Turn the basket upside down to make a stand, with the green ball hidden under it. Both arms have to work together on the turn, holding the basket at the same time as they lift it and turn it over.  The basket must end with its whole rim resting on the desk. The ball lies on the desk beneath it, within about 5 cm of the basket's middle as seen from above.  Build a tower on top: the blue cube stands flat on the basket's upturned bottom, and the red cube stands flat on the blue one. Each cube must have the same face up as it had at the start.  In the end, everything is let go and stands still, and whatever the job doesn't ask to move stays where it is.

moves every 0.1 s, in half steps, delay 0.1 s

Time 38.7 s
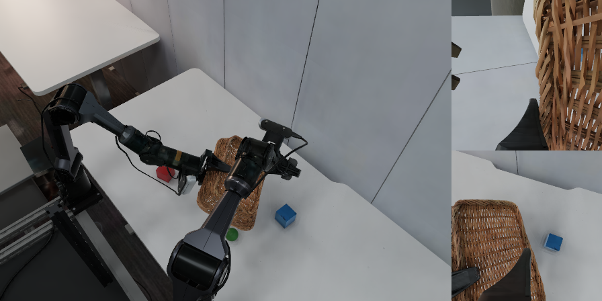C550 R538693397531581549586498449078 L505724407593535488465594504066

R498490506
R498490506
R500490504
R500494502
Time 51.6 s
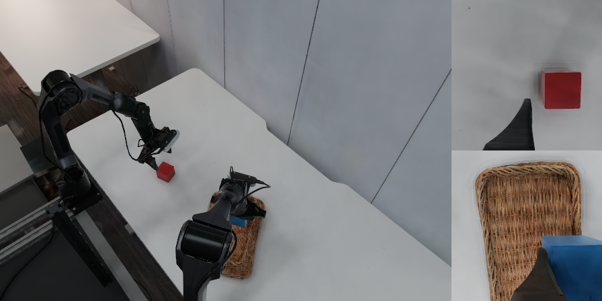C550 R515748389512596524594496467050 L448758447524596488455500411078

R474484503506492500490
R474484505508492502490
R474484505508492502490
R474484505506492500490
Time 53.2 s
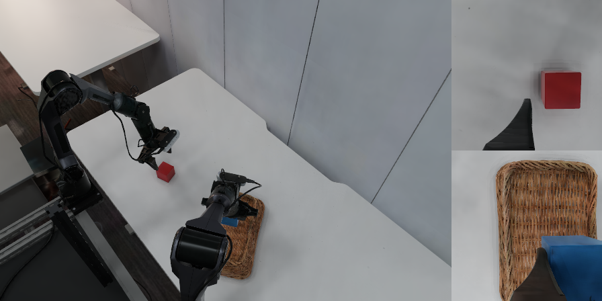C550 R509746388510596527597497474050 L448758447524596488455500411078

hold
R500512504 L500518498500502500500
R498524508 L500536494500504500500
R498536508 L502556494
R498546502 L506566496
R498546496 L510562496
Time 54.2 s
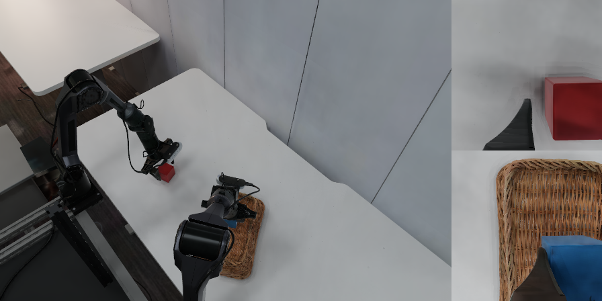C550 R509753391510595530597498474050 L449774447523597488454500411078

R502516492496500500528 L504506496502504500488
R502514492496500500523 L502502498502502500493
R500516490
R500516490
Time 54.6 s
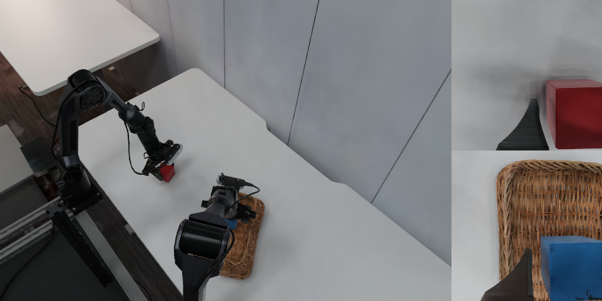C550 R509753391510595530597498474076 L449775447523597488454501411065

R500516490
R502514490
R502508494 L500500498500502500460
R502504496 L500500498500502500460
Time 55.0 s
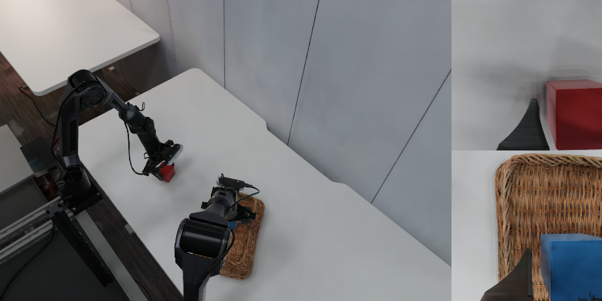C550 R509755390510595529597498474076 L449775446523597489453501412051

L500500500500502500460
L500500500500500500460
L500500500500500500460
L500500500500500500460
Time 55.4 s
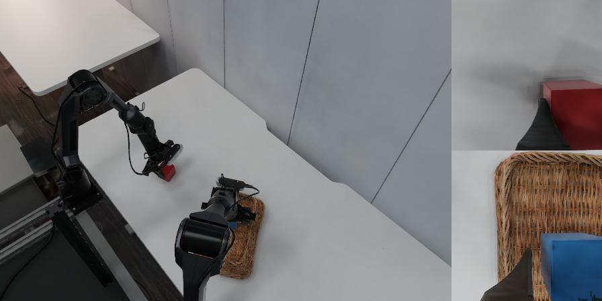C550 R509755390510595529597498474076 L449775446523597489453501412048

R500490498502500500500
R498480496506500498500
R498458494512500497500 L500492500
R498436494518500495500 L500482500
R498410494526500493500 L500460498
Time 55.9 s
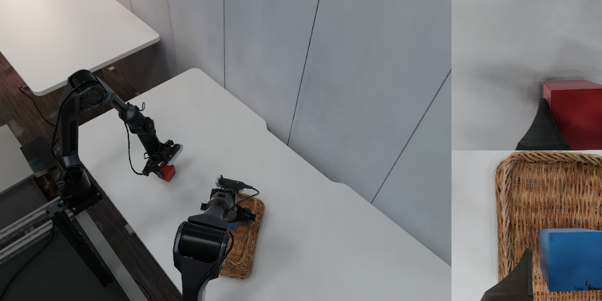C550 R509751389511594532597498474076 L449775446523597489453501412048

R498394492530500491500 L502438498
R509402472528508493500 L519428489
R522416455524514495500 L537426484
R533444435516522499500 L553432474
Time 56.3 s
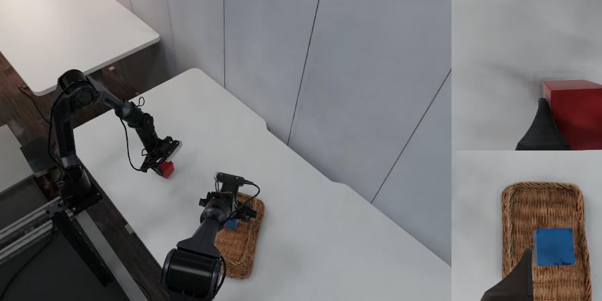C550 R510735385516587546596498471076 L450766445522597488452500412048

R541462426510526500500 L561438471500496498490
R537474434506524502500 L555448472
R537482432504526502500 L557452471500494496490
R537486428504528502500 L562452467500494496490
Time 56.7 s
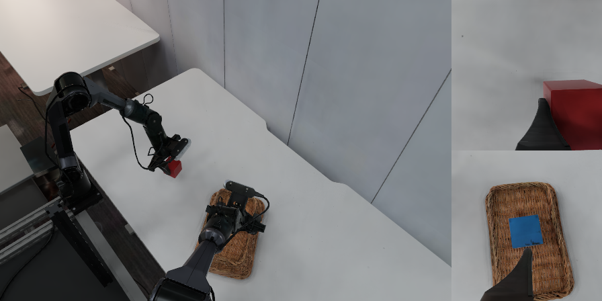C550 R517731374523585548591499458076 L459759439522597488453500412048

R537488424504530502500 L564450463500494496490
R538492422504532502500 L568450459500494496490
R536496421504532500500 L568454455498494498490
R536498421502532500500 L568458453498492498490
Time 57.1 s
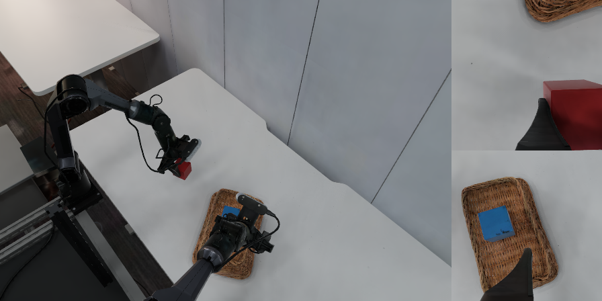C550 R524730361531584544582500442076 L470753432524596489455501411048

R532500421502534500500 L566462451498492500490
R530500421502534500500 L564462449500492500490
R527500423502534500500 L564462447500492500490
R516500447502522502500 L546472464500494498490
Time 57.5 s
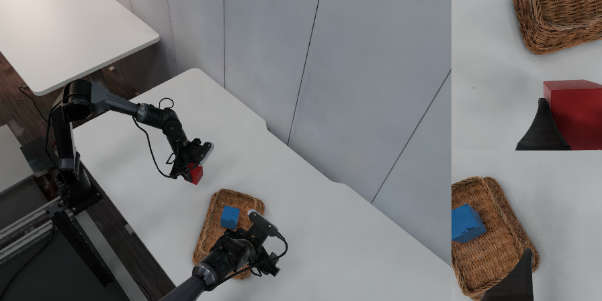C550 R529730348540584537569499428076 L480748423523597489458500409048

R514500451500522502500 L544472462500492498490
R514502445500524500500 L550470456500492498490
R517504433500530500500 L561464445498490498490
R512502450500520500500 L544470460498492498490
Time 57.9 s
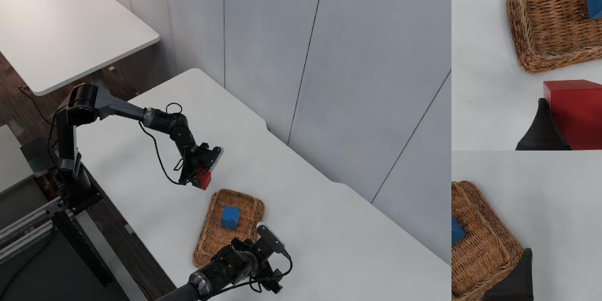C550 R532731339544584531558500418076 L487745416524597490461500408048

R510500454500520500500 L542472458498492498490
R508500452500522498500 L546472452500490500490
R510502446500524498500 L555468444500490498490
R508502448498524500500 L555466438500488498490
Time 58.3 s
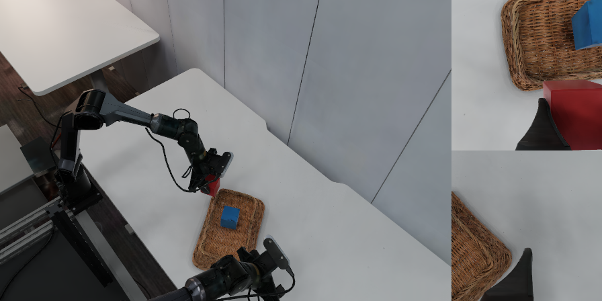C550 R534732331549584525547499412076 L495742408523597491465499407048

R506502454498522500500 L553466436500488498490
R504500462500518498500 L547470444500488498490
R501500476500512498500 L538472450500490498490
R501498488 L532474457500490498490
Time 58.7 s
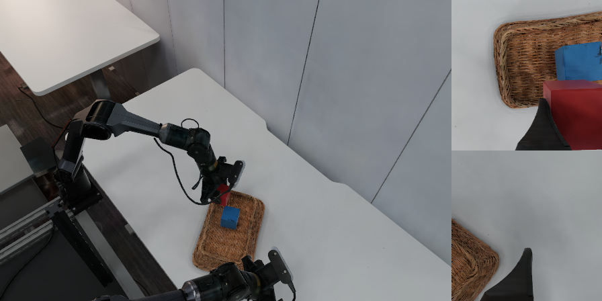C550 R535733324551584519537498407076 L502740397524597492469500405048

R500496498 L528476463500492498490
R500494498 L523478471498492496490
R500494498 L517480481498494496490
R500494500 L515480485500494496490
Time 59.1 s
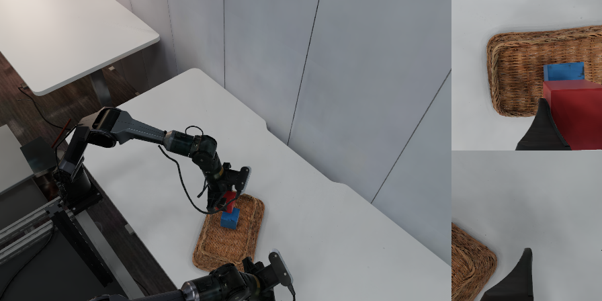C550 R535732324551584518537498407076 L505739392524597493473499404048

L515480487
L515480485
L515480485498496496490
L515480485
